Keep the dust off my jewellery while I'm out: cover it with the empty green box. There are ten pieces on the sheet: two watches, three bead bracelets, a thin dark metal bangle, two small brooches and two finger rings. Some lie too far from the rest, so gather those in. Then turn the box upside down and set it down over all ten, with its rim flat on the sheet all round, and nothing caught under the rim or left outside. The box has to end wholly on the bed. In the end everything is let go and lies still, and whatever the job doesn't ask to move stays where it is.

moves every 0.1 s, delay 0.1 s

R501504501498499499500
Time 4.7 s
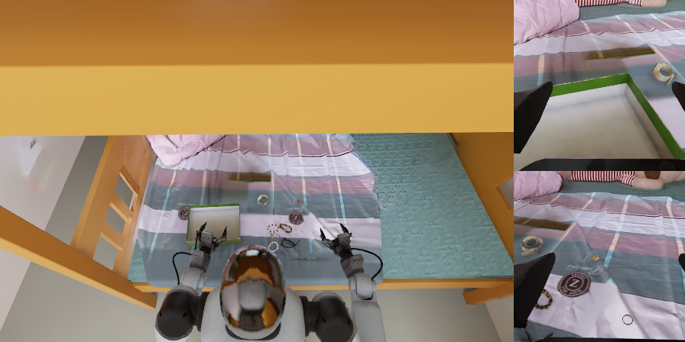C557 R583804376480527594598504520099e590773216 L452811381522529593597502477099e416785222

R502508502496499498500
R503517505492497497489
R504525507489496496489
R506529508486495494483
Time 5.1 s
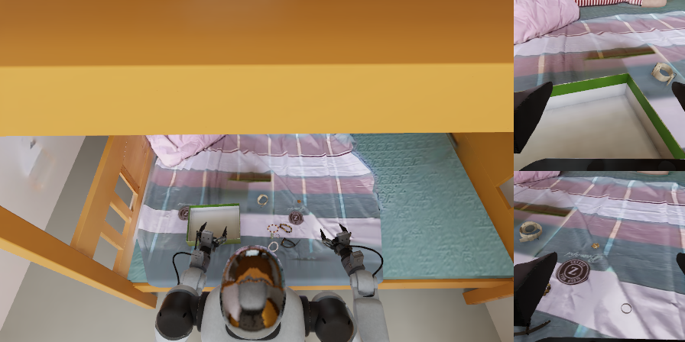C557 R584810378478536591597502523093e595772219 L452811381522529593597502477099e416785222

R506533508484495494488
R506533510484495494483
R506534509484494494489
R506534509485494494484
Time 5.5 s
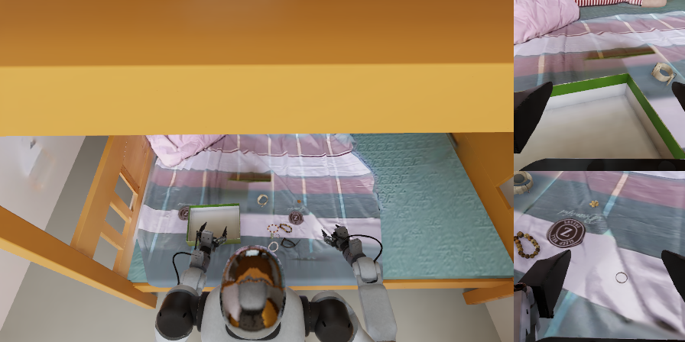C557 R586825381476558578596500530074e607771231 L452811381522529593597502477099e416785222

R507535509484495494489
R506533508485495494483e531484544
R506526508488495495488e528481540
R506524504489496495493
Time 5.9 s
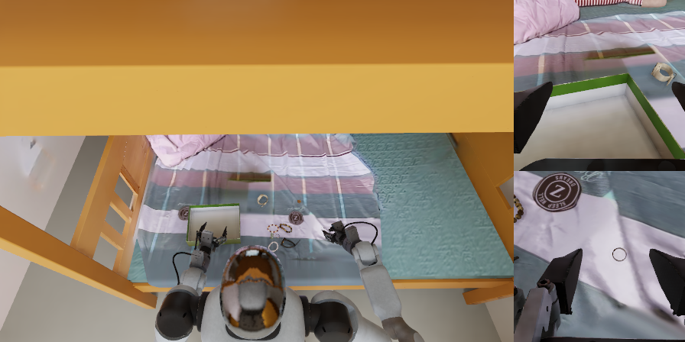C557 R589838384476575562593499537055e618767247 L452811381522529593597502477099e416785222

R504520503491498497491
R503515504494498498492
R503512503495498498494e512487521
R503510502495499498500e514483520
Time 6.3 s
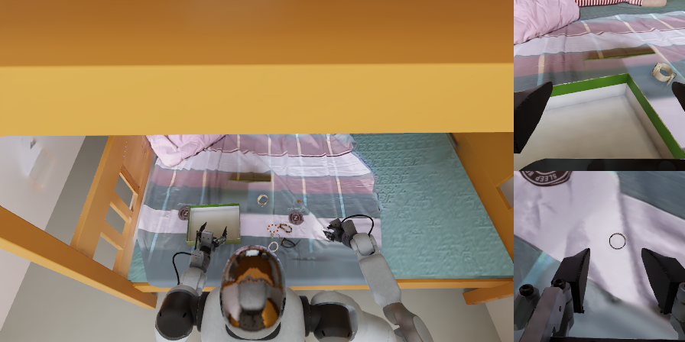C557 R590845386477583552592500540044e622765257 L452811381522529593597502477099e416785222

R504508502496498497500
R501507501497499498500
R502506501497499499500
R501507502497499499500e507490514
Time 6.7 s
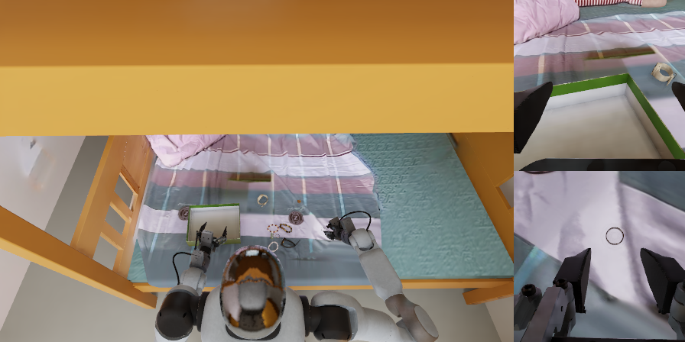C557 R590848386479586547591500542043e625761263 L452811381522529593597502477099e416785222

R502507502497499499500e508487515
R503504500
R501502500
hold
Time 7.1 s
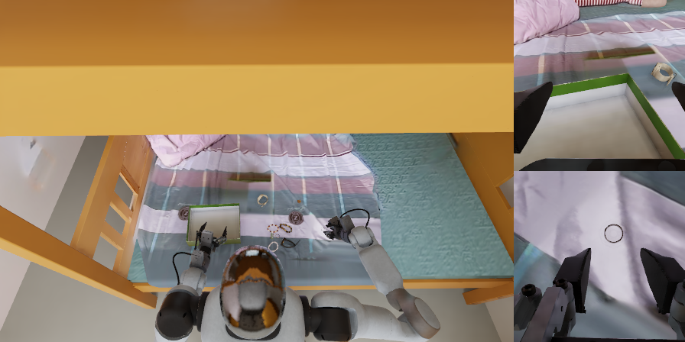C557 R591851387479587544590500543043e627759267 L452811381522529593597502477099e416785222

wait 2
R498505503
R497510505
R496514506
R497514507e500501512
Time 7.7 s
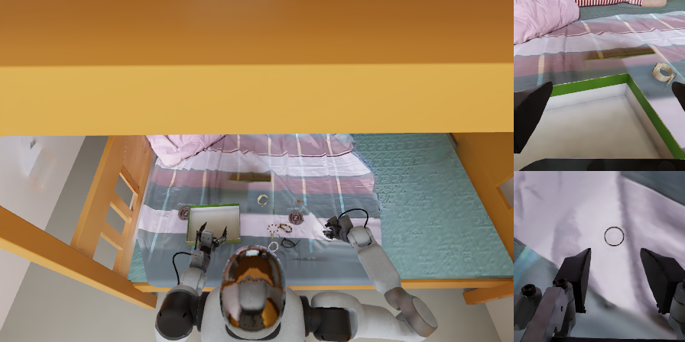C557 R590853388479587544590500543043e626760269 L452811381522529593597502477099e416785222

R497513507e501497512
R500511504
R499509503
R498507504
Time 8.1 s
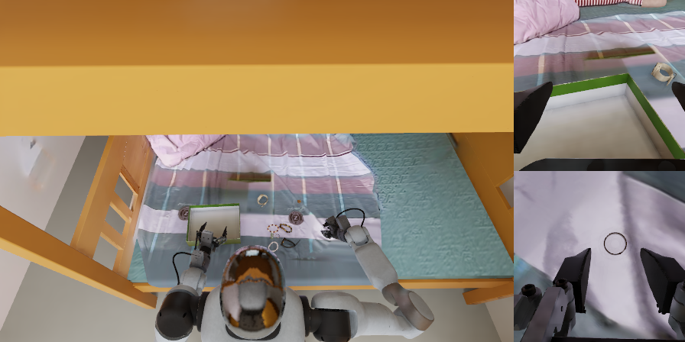C557 R589858390479587544590500543043e625761273 L452811381522529593597502477099e416785222

R498506504e502496508
R499507503e503494508
R501507502
R500505501
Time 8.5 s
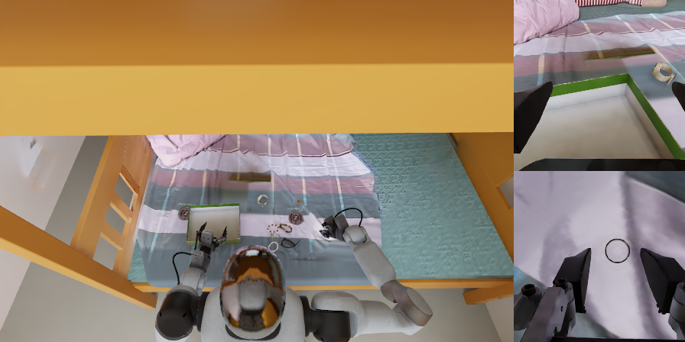C557 R588860392479587544590500543043e625761275 L452811381522529593597502477099e416785222

R500504500
R500504498e502497502
R500504497e502496502
R500504496
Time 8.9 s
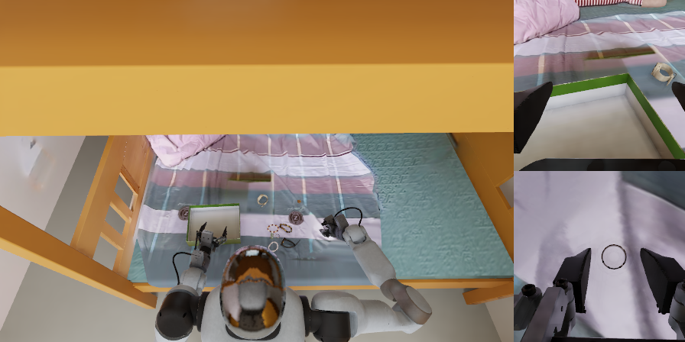C557 R588860393479587545590500543043e625761276 L452811381522529593597502477099e416785222

R500504496
R500503497
R500503497
R500503497
R500503497
R500503497
R500503497
R500503497
R500503497
R500502497
R500502497
R500502497499500499460
R500502497500500499460
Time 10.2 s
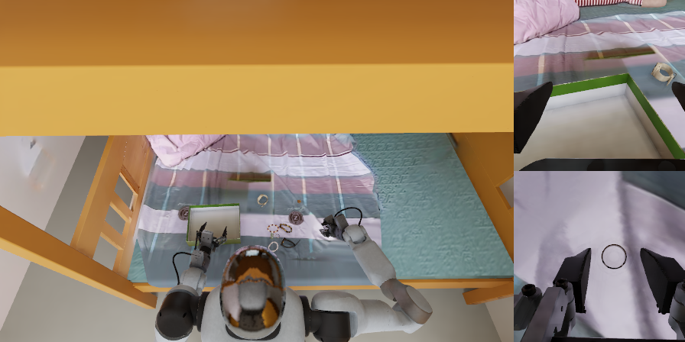C557 R589860393479587545590500543037e626760277 L452811381522529593597502477099e416785222

R498502496500500500469
R497502497499500501481e502496502
R498501498499500501481e502496502
R500501499500500500481
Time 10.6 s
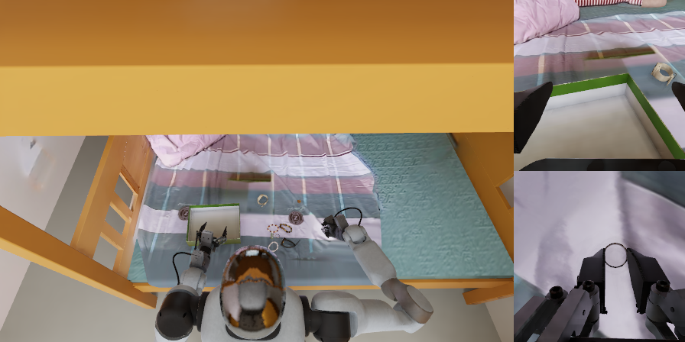C557 R588860393479587544590500543020e626759277 L452811381522529593597502477099e416785222

R500496499
R500491499
R501482501
R502473505
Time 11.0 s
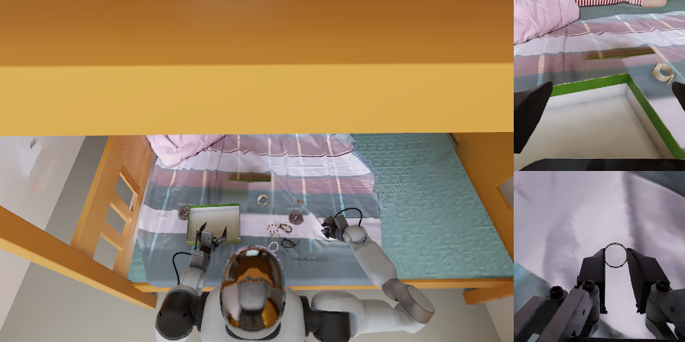C557 R588860390479588542590501543020e627758277 L452811381522529593597502477099e416785222

R502477510503500499490e507484503
R502486510503500499490e505490504
R502493507
R502493507
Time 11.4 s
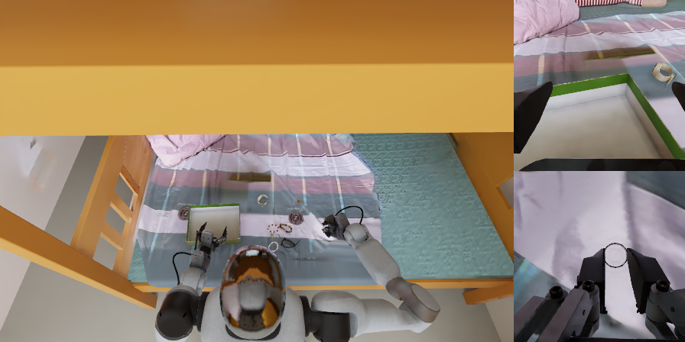C557 R588855390479588542590501543020e629754277 L452811381522529593597502477099e416785222

R502493507
R502493507
R502494506
R502496505
R501497503
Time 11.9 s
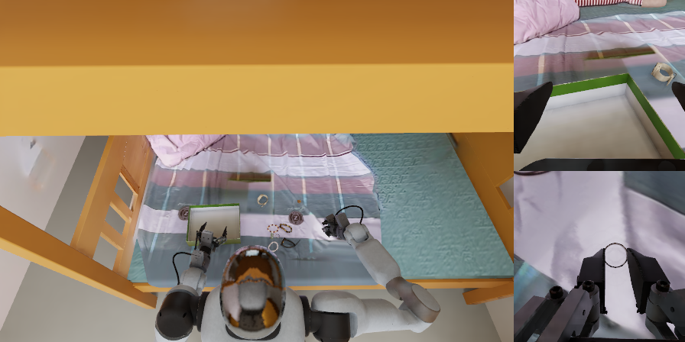C557 R588854391479588543590500543020e629754277 L452811381522529593597502477099e416785222

R501499501
hold
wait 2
R494500498
R489500496
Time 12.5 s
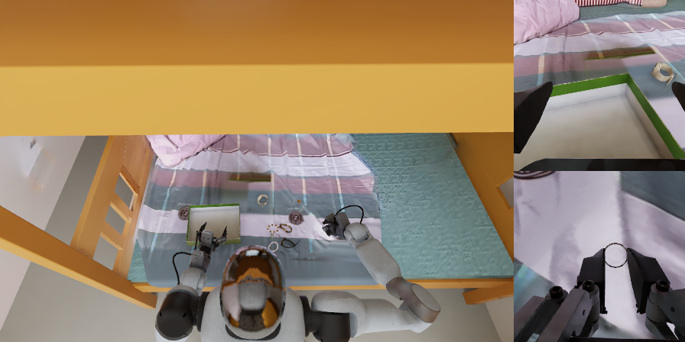C557 R588854392480587544590499543020e629754277 L452811381522529593597502477099e416785222

R475500491
R466500488
R470500490e502496504
R473501491e502494506
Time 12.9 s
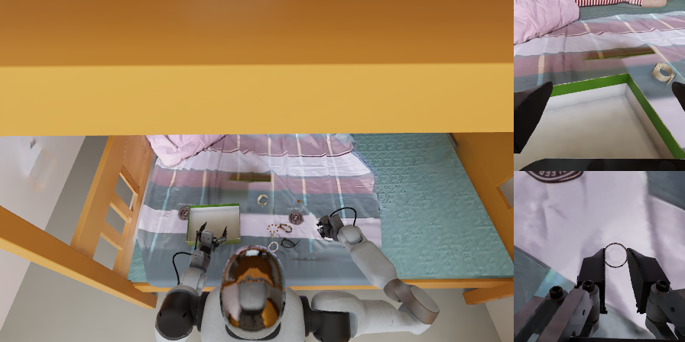C557 R579853389480587544591500542020e628755276 L452811381522529593597502477099e416785222

R475503490
R471505488
R478505490
R485508492e500498506
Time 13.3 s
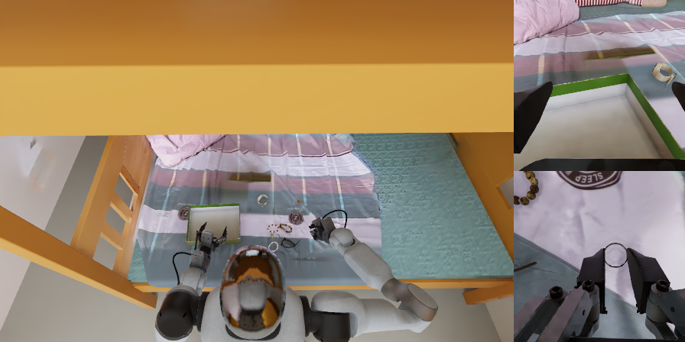C557 R571854386480587545591499542020e628755277 L452811381522529593597502477099e416785222

R489511494e501497508
R492511495
R494509496
R494508497
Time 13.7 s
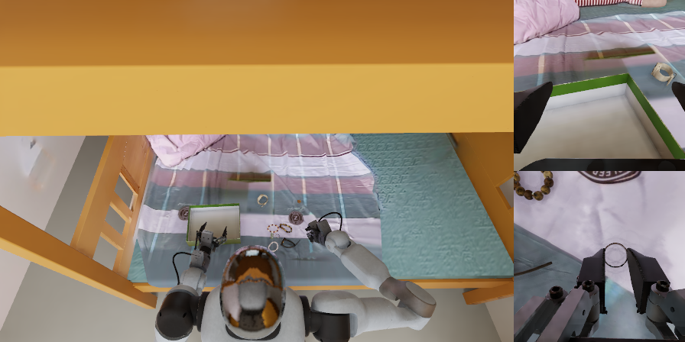C557 R567857385480587544590499543020e628755279 L452811381522529593597502477099e416785222

R495508496e501497507
R495509496e501495509
R496508496
R497506497
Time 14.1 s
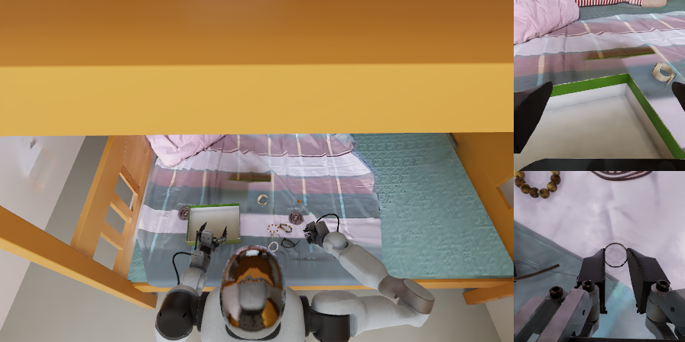C557 R565859384479587544590500543020e628755281 L452811381522529593597502477099e416785222

R497503498500500500514
R499502499500500500513
R499502498499500500510
R498502498
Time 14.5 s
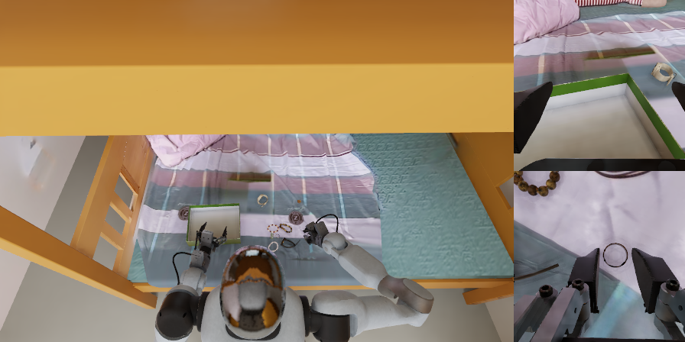C557 R565860384480587545590499543030e628755281 L452811381522529593597502477099e416785222

R498502498
R499501498
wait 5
R500495499
R500490500
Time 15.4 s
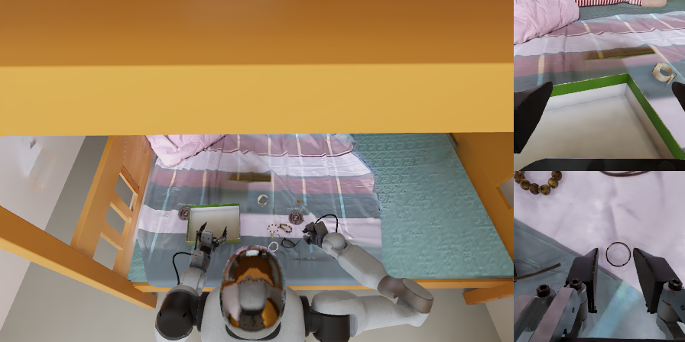C557 R564860383480588544590500543031e628755281 L452811381522529593597502477099e416785222

R499477503
R498466506
R490464515503498501506e505485509
R482469521503497501506e501491517
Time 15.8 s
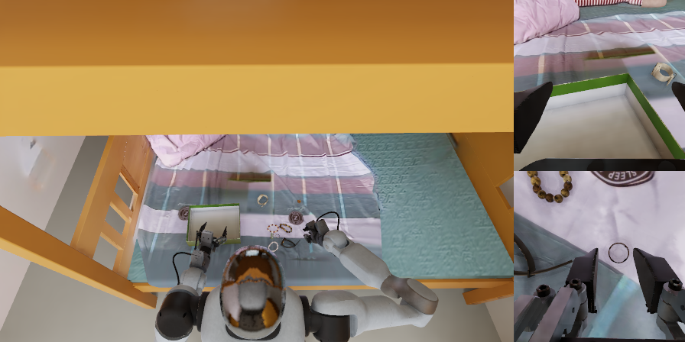C557 R563852383479588543590500543032e629752282 L452811381522529593597502477099e416785222

R477482524502497500513
R473492526502496501510
R476497524502497501507
R479498524501497501511e491504527
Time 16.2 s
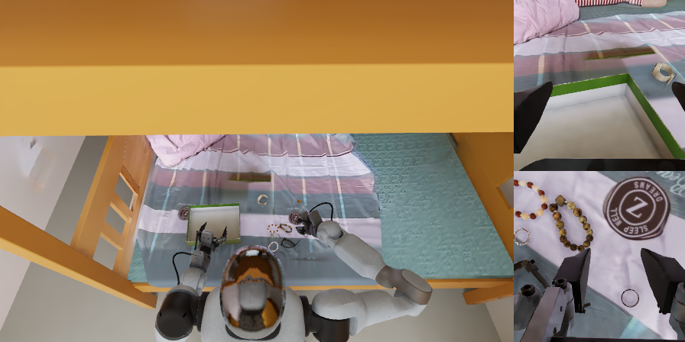C557 R553846392476587544588500547045e627753290 L452811381522529593597502477099e416785222

R476498526501497501510e490501531
R476498527502497500507
R475499526502497500511
R475500526502497500510
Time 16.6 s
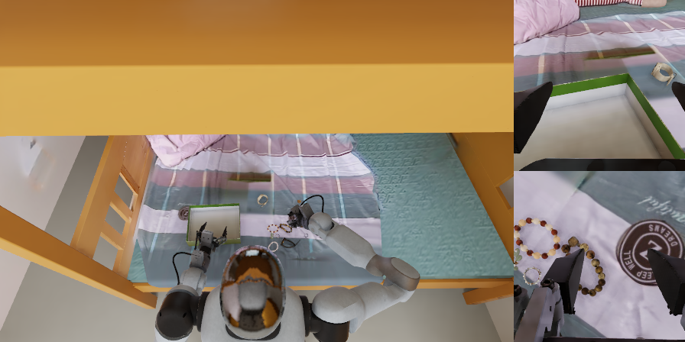C557 R542845401473586544586501551056e622755301 L452811381522529593597502477099e416785222

R476498527502497501507e486497531
R476499526501497501511e486494532
R477499528502497500510
R475499526502497500507
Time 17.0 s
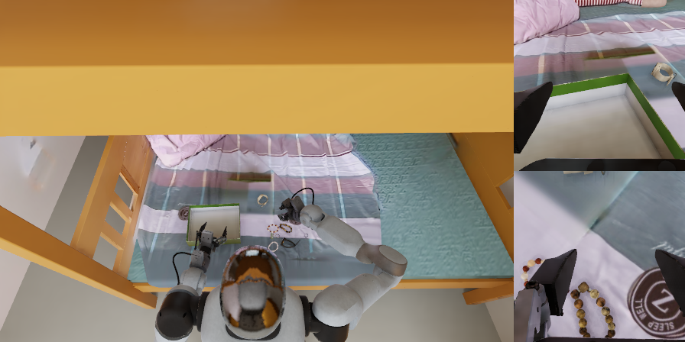C557 R531845411470585544583501556069e615756313 L452811381522529593597502477099e416785222

R476499526501497500511
R476499527501497501510e481490531
R479499526502497501506e483486530
R491500517
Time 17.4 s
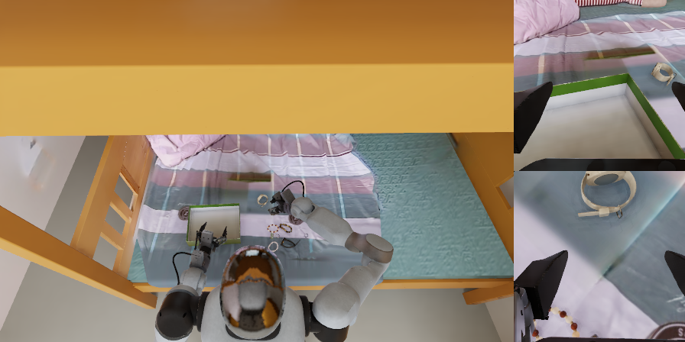C557 R520845420466584543580501560081e607756323 L452811381522529593597502477099e416785222

R492503513501499499507
R489503513501499500507
R487501513501499501505e488488518
R492501512e491484518
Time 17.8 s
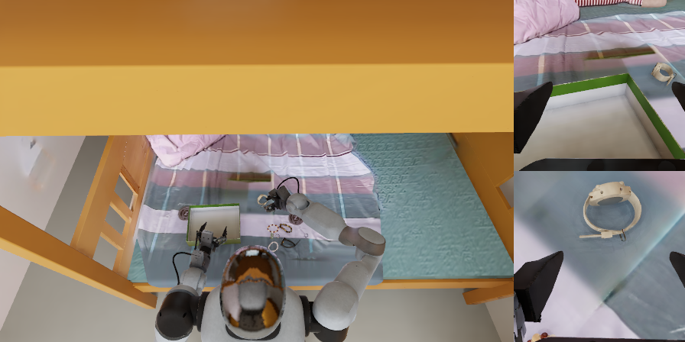C557 R515846425465583543579501561088e602754329 L452811381522529593597502477099e416785222

R497501511
R496501508
R495501507
R494500507e493489511
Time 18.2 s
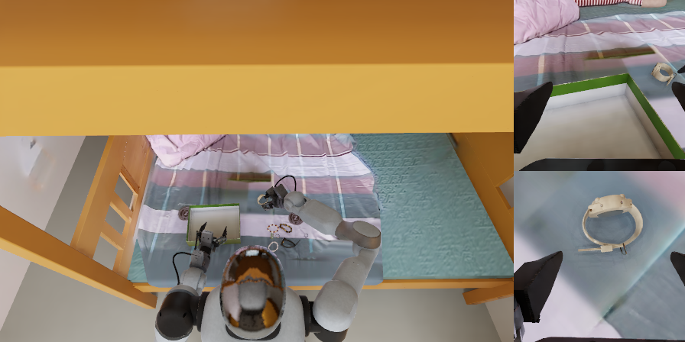C557 R513847428466583543579500562089e599751334 L452811381522529593597502477099e416785222

R494499507501499500500e493486512
R497499508
R499500505
R499499503
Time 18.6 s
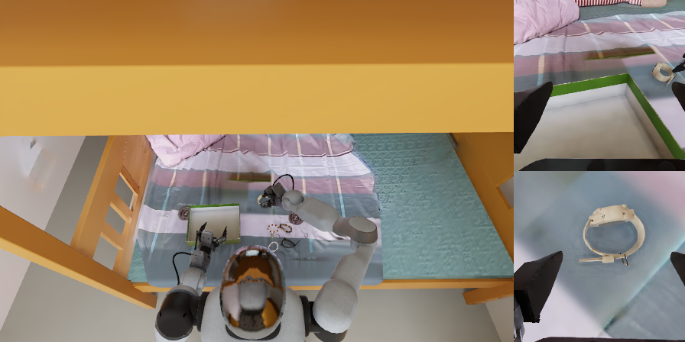C557 R510848430466583543578500562089e596748337 L452811381522529593597502477099e416785222

R500498502
R499498502
R499498502
R499498502
R499499501
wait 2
R496506505
R493512509
R491521512
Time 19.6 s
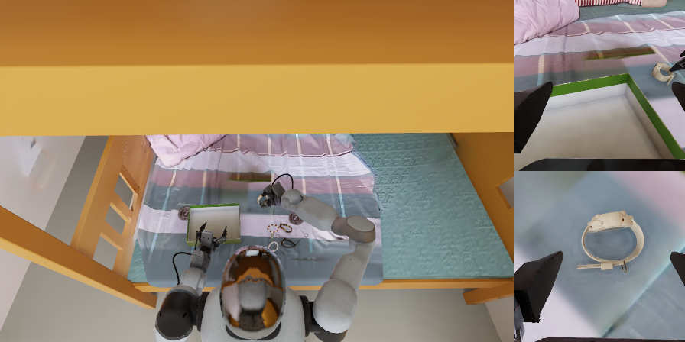C557 R509848432465583544578500562089e594749338 L452811381522529593597502477099e416785222

R493524512
R496520509499500500500e482502509
R500513506e488498507
R502509505
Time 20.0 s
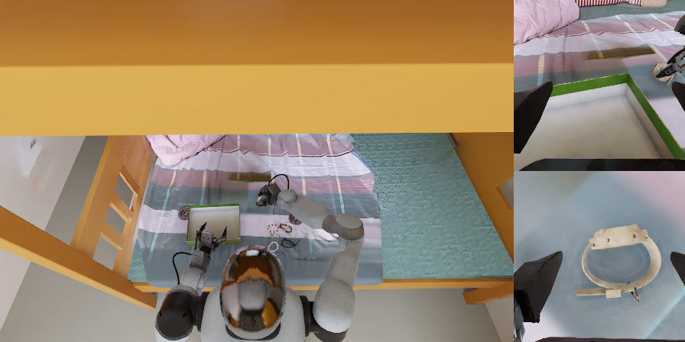C557 R505856436464583543578501563089e587751341 L452811381522529593597502477099e416785222

R501505502500500500460
R500503500500500500460
R502503499500500499460
R502503498500500500473
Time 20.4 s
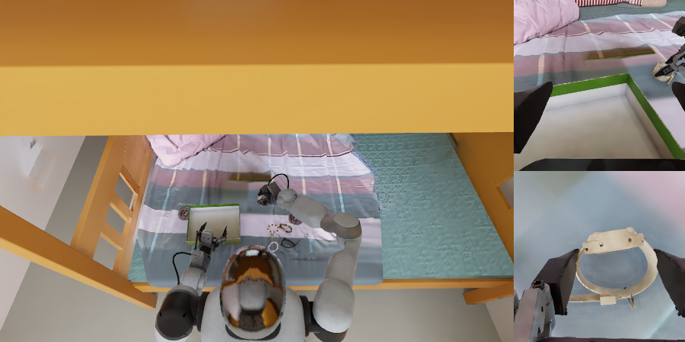C557 R505857437464582544578501563063e585751342 L452811381522529593597502477099e416785222

R501503498500500500474
R502503498499500499474
R502497498
R501492499
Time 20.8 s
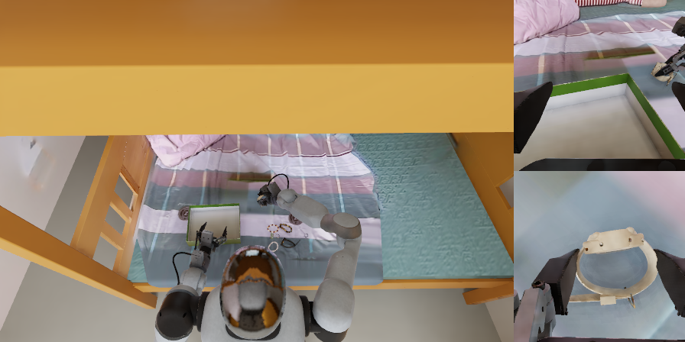C557 R505857437464583544578500563062e585751342 L452811381522529593597502477099e416785222

R500483500
R499475502
R498481503
R497490502e502491503
